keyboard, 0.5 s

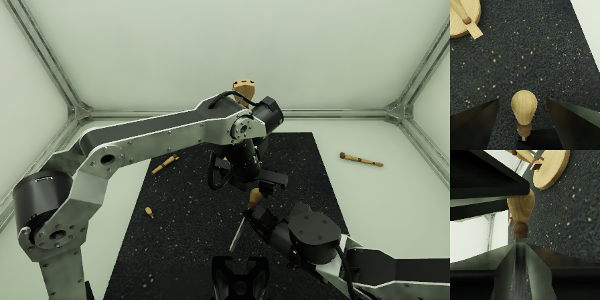R 40 468 253, -62 38 69, 47 88 -6, 11. L 60 447 303, 27 96 6, 85 -20 -49, 54. Camera 591, -2 71 70, 100 3 0

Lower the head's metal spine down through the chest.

R> x11 L> d1 f6 x20
